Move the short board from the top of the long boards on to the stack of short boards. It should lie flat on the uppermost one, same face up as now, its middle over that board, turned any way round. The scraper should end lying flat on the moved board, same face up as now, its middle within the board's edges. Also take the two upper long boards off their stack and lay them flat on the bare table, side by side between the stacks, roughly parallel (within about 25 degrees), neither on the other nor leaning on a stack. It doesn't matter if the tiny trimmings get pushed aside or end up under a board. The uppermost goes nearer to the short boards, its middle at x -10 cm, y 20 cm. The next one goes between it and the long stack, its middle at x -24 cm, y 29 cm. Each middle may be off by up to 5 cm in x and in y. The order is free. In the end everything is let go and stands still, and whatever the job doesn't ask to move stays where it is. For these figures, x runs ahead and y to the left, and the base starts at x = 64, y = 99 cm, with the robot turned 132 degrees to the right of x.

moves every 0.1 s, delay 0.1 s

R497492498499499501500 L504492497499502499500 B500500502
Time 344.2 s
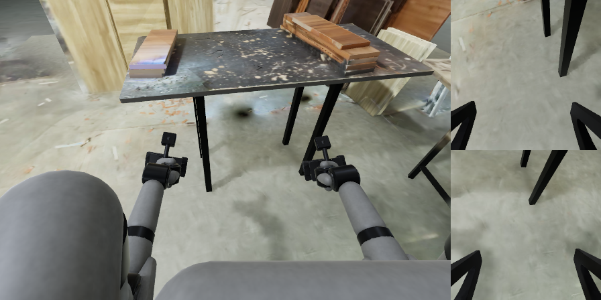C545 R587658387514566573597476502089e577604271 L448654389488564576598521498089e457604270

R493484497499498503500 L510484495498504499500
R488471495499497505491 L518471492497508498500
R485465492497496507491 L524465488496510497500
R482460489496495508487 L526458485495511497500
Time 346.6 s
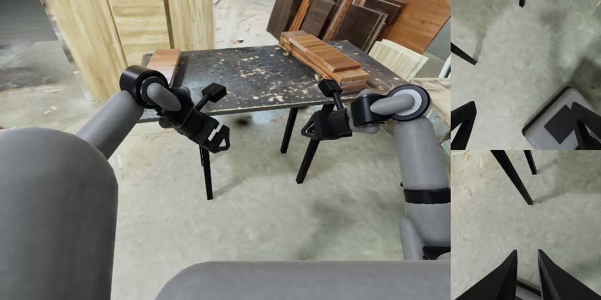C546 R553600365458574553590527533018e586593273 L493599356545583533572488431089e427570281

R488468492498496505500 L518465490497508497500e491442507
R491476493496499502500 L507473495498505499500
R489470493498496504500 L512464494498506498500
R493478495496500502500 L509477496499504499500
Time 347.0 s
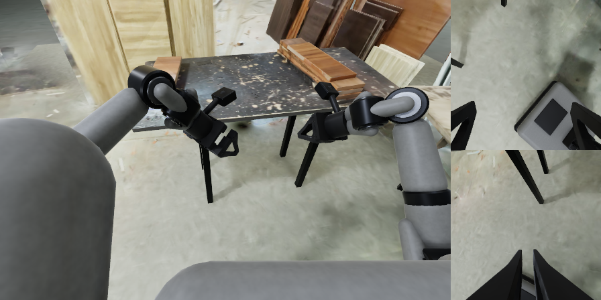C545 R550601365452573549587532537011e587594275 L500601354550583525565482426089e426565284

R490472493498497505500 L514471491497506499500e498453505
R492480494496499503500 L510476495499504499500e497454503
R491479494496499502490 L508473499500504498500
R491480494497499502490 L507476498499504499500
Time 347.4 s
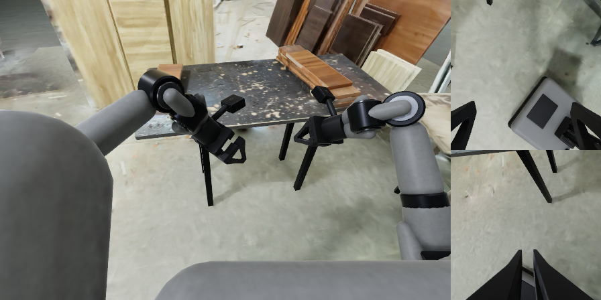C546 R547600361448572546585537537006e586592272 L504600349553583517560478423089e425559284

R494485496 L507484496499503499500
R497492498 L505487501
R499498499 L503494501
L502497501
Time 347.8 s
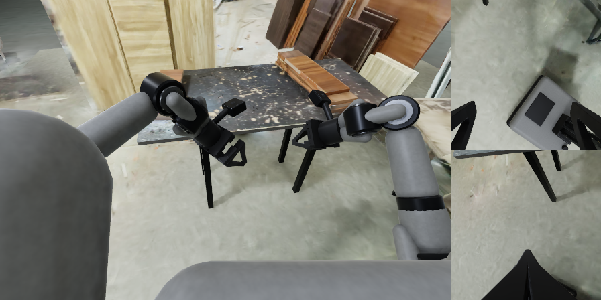C546 R548608358447572544584539538000e588599270 L508609345553583516559477423089e429564280

L502497501
L502497501
L502497501
L502498501
L503498501
L502497501
L502497501
L502497501
L503497501
L502497501 B504498502
L502497501 B509496504
L502498501 B513494505
L502498501 B517493505
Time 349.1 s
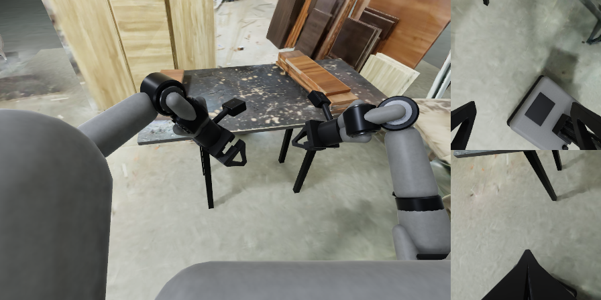C546 R548608358446572544584539538000e588599270 L508609346553583516559477423089e429564280

L502497501 B518492505
L502497501 B518492505
L502497501 B518491505
L503497500 B518491505
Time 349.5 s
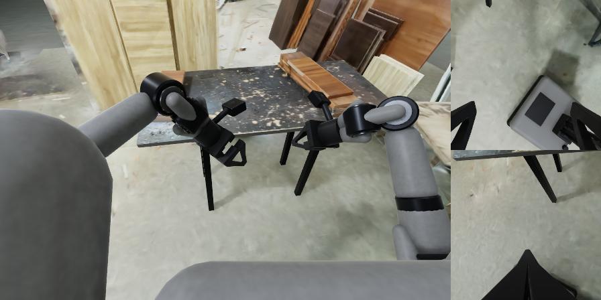C546 R547608358447572544584539537000e585598269 L506608346554583515558477422089e426564282

L503498500 B518491505
L502498500 B518491505
L502497501 B518492506
L503497501 B518492506
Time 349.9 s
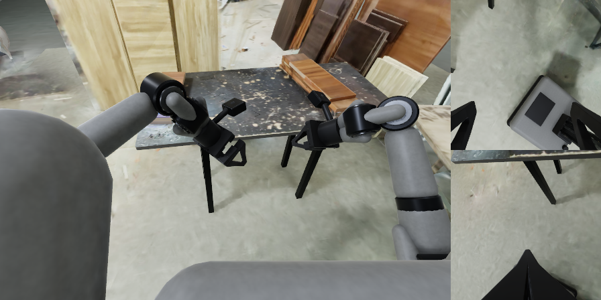C546 R544608360447572544584539537000e583599271 L504608348553583515558477422089e424564283

L503497501 B518492505
L502497501 B518492505
L502497501 B518491505
L502497501 B518491505
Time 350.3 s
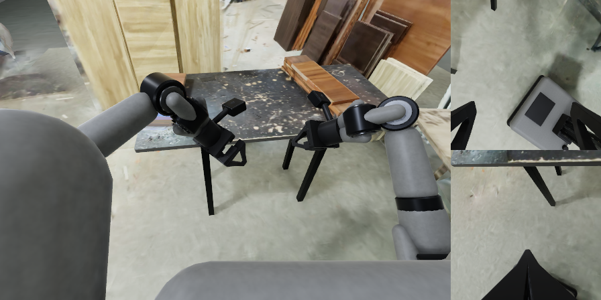C546 R548607357447572544584539538000e588598269 L508608345553583516559477422089e429563280

L503497501 B518491506
L503497501 B518491506
L502497501 B518492505
L501497501 B518492505
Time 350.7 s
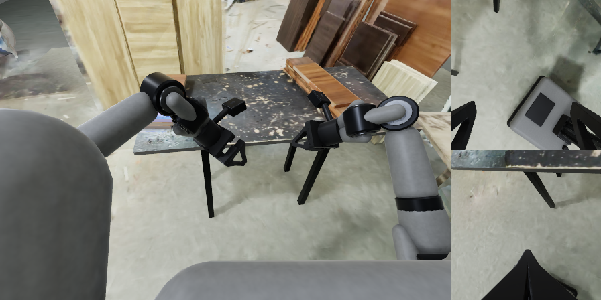C546 R545607360447572544584539537000e584597272 L505607349554583515558477422089e425563284

L502498501 B518492505
L502498500 B518491505
L502498500 B518491505
L502498500 B518491505
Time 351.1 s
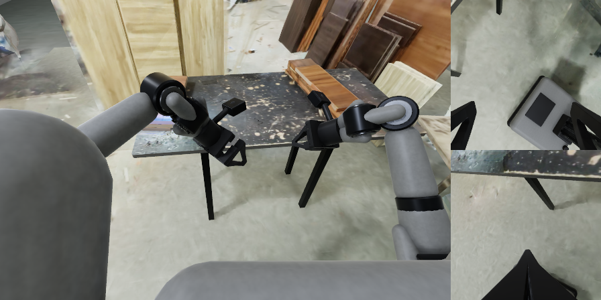C546 R548605364447572544584539537000e587596276 L508605353554583516558477422089e428561288

L502497500 B518491506
L502497500 B518492506
L502498500 B518492506
L502498500 B518492505
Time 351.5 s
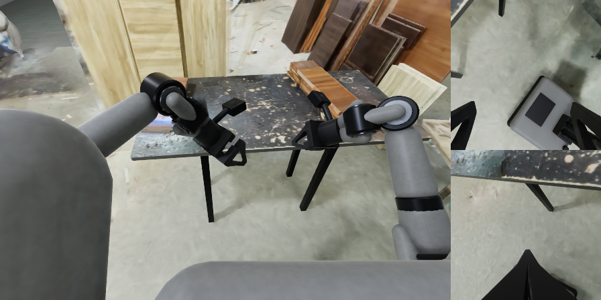C546 R544609361447572544584539538000e584600273 L504609350554583516558477422089e425565284

L502497500 B518491505
L502497500 B518491505
L502498500 B518491505
L502498500 B518491505
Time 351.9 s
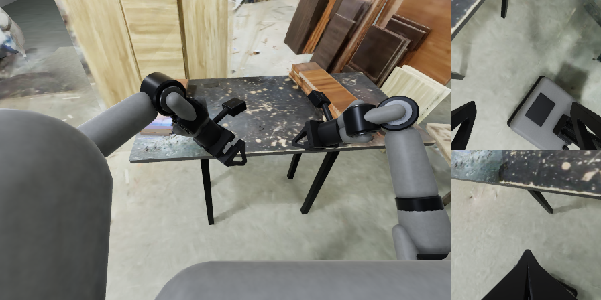C546 R546607362447572544584539538000e586598274 L506607351554583516558477422089e427563285

L502497501 B518492505
L502497501 B518492505
L502498500 B518492506
L502498500 B518491506
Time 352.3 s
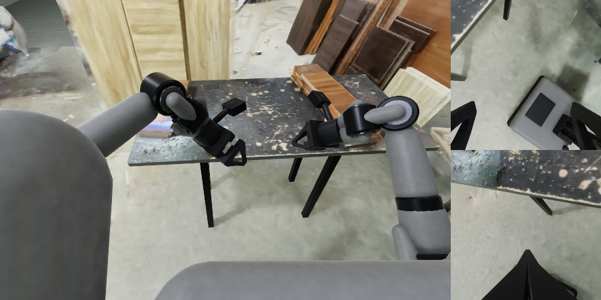C545 R547607363447572544584539537000e586597275 L506607352554583516558477422089e427563286

L502498500 B518491506
L502498500 B518491505
L502498500 B518491505
L501498500 B518491505
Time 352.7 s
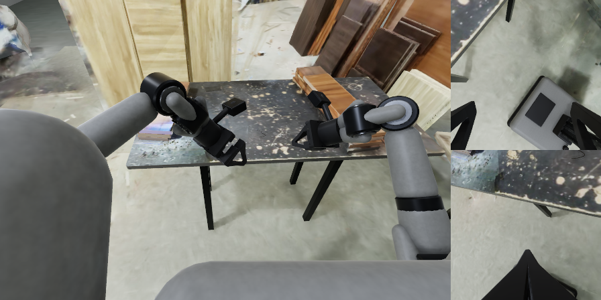C546 R542610362446572544584539538000e582600274 L502610350554583516559477423089e423566284

L501498500 B518491505
B518492505
B517492506
B517492506
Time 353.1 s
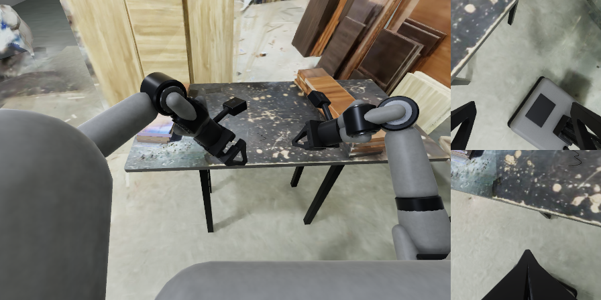C546 R544606363446572543583539539000e585597275 L504606351554583517559477423089e425562285

B517491505
B518491505
B518491505
B518491505
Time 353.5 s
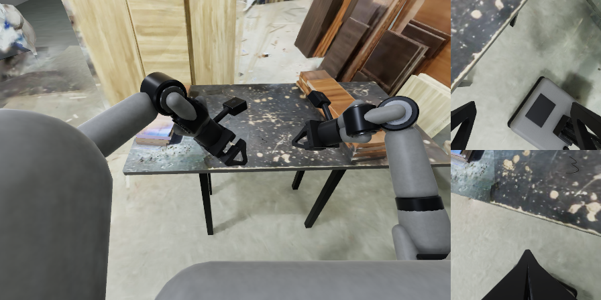C546 R547606362447572544584539537000e586597273 L507606350554583516558477422089e427562285

B518492506
B518492506
B518492505
B518491505
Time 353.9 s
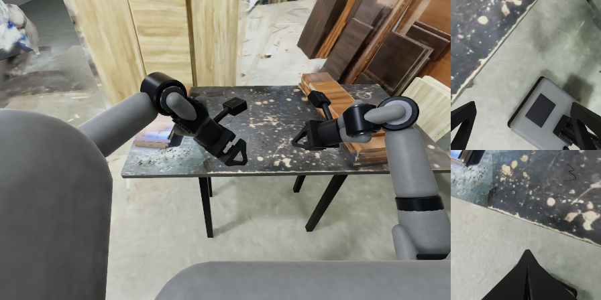C546 R540610358447572544584539537000e579601270 L500610347554583516558477422089e420566282

B518491505
B518491505
B518491506
B518491506
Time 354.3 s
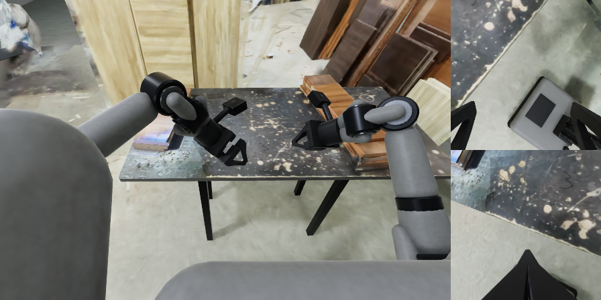C546 R544607363446572544584539538000e584597275 L505606351554583516558477422089e425563285

B518491505
B518491505
B518491505
B518492505
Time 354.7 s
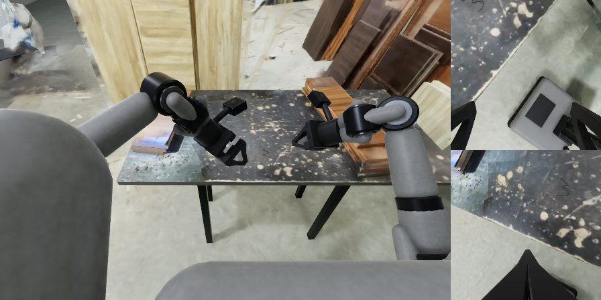C546 R543609361447572544584539537000e582600272 L503609350554583516557477421089e423565285

B518492506
B518492506
B518491506
B518491505
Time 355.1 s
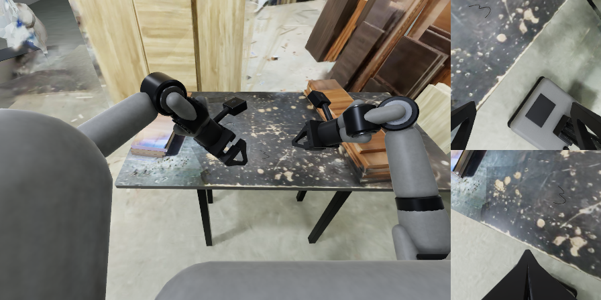C546 R544606361447572544584539537000e583597273 L504606350554583516558477422089e424562285

B518491505
B518491505
B518491505
B517491505
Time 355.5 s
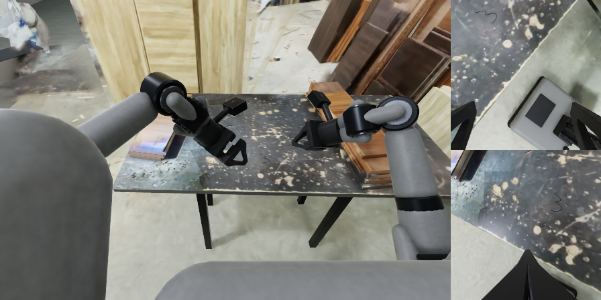C545 R544605364447572544584539538000e584596276 L504605352554583516558477422089e425561287

B517491506
B517491506
B518492505
B518492505
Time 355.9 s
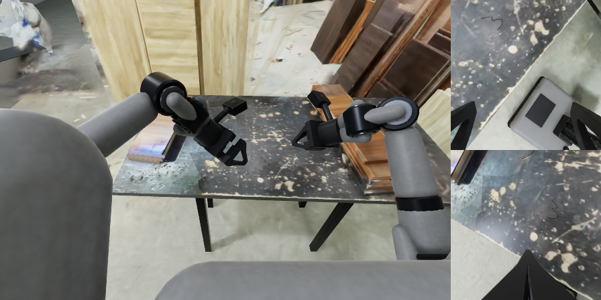C546 R548608362447572544584539537000e587598274 L508607351554583516558477422089e428563285

B518492505
B518491505
B518491506
B518491506
